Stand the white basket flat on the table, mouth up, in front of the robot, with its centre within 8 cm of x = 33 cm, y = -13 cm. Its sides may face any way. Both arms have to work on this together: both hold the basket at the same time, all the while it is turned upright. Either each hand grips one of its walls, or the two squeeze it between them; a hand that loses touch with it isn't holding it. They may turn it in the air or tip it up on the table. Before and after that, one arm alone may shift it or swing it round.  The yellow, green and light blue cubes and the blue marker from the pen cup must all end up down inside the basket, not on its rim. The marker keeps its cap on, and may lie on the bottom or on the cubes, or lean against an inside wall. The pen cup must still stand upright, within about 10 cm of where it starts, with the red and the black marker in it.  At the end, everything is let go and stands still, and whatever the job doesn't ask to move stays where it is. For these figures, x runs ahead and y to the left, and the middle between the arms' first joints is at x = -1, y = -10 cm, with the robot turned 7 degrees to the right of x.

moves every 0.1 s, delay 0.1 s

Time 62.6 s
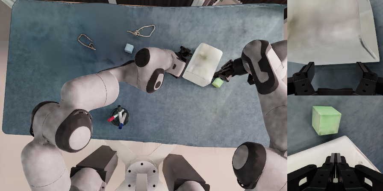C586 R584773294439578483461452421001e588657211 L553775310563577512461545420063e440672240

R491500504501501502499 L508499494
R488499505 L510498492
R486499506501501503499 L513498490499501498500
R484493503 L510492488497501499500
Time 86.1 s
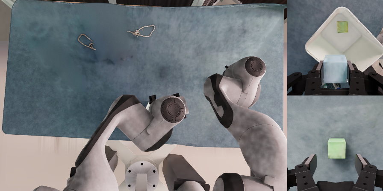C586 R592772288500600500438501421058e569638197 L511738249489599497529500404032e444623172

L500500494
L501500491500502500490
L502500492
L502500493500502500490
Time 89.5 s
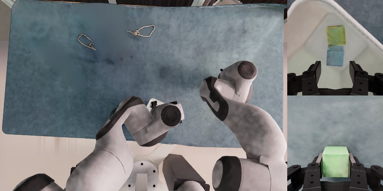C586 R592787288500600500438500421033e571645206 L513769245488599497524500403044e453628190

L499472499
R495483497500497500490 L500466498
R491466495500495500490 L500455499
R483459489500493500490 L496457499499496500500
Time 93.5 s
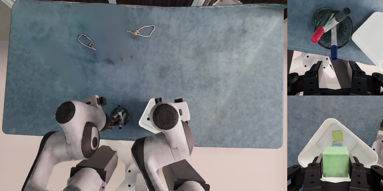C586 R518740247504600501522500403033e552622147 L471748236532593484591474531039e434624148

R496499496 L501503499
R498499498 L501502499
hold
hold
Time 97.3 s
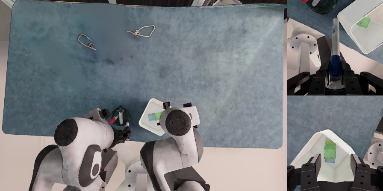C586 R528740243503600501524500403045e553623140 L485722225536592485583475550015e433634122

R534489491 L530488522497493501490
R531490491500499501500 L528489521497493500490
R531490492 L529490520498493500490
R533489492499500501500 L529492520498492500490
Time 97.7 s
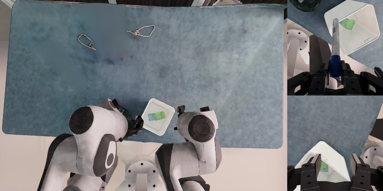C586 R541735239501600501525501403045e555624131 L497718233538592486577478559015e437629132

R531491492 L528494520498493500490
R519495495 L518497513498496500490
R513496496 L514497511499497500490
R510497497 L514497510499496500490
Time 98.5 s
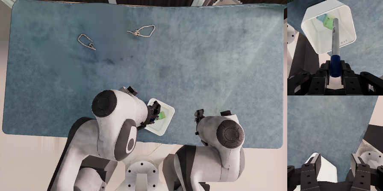C586 R555731236500600500524500403045e556626124 L511716244539591487569480570015e442625146

L506498504500498500490
L508499505
L508500505499499500490
L507499505499498500490
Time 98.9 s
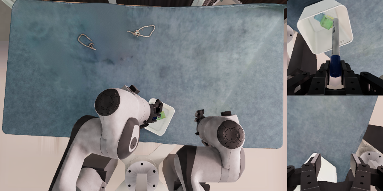C586 R555731236500600500524500403045e556627123 L513716245539591487567481571015e442624148

L507498506
L505498503
L503499501
hold
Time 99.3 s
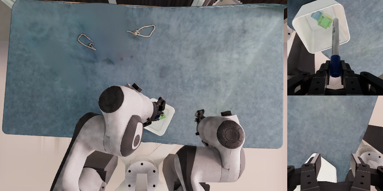C586 R555731236500600500525500403045e556627123 L515716247540591487566481573015e443624151

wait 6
L500513500
L500527501
L500538501
L501536502
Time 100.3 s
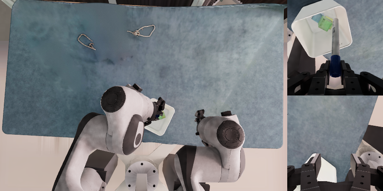C586 R555731236500600500524500403045e556627123 L515723247539591487566482573015e443623154

L502533500
L502533500
L501535500
L501534501
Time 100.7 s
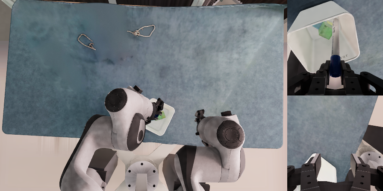C586 R555731236500600500524500403045e556627123 L515737247539591487566482573015e445623162

L501534500
L502534500
L501533500
L501532501
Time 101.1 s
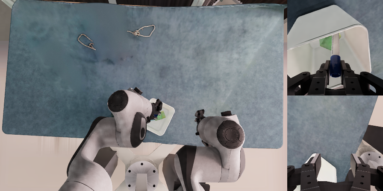C586 R555731236500600500524500403045e556627123 L515751247539591487566482573015e446623173

L501522500
L500514500
L501504500500500499515
L500503500500500499515
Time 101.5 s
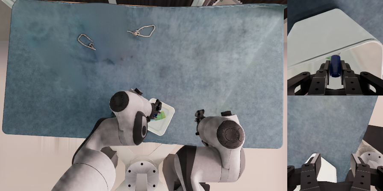C586 R555731236500600500524500403045e556627123 L515759247540591487566482573015e447625182

L500502500500500500515
L500501500500500500507
L500483500
L500466500
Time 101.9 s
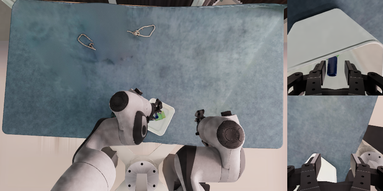C586 R555731236500600500524500403045e556627123 L516759247540591487566481573030e446624180

L498447499
L497444498
L485450499
L474455500
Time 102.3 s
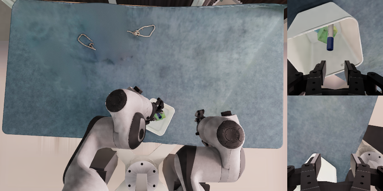C586 R555731236500600500524500403045e556627123 L515739247540591487566481573030e445623164

L469473499
L477488498
L485498499
L487497500
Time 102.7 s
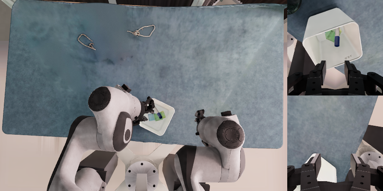C586 R555731236500600500524500403045e556627123 L505729247540591487566482573030e443623153

L488495500
L490497498
L491499499
L492498499
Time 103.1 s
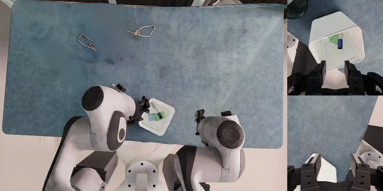C586 R555731236500600500524500403045e556627123 L501728248540591487566482573030e442624151

L492497499
L492498499
L494499499
L497500499
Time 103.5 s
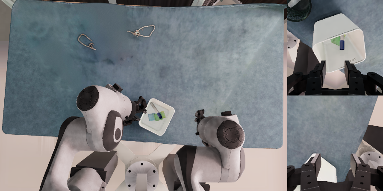C586 R555731236500600500524500403045e556627123 L498727248540591487566481573030e442624150

hold
hold
hold
hold
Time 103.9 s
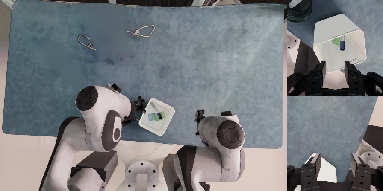C586 R555731236500600500524500403045e556627123 L498727247540591487566481573030e442624150

hold
hold
hold
hold
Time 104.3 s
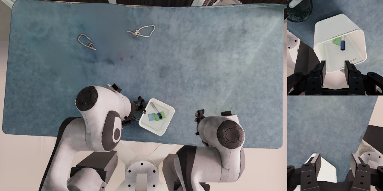C586 R555731236500600500524500403045e556627123 L498727247540591487566482573030e442624149

hold
hold
hold
hold
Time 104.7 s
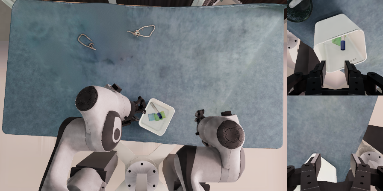C586 R555731236500600500524500403045e556627123 L498727247540591487566481573030e442624149

done
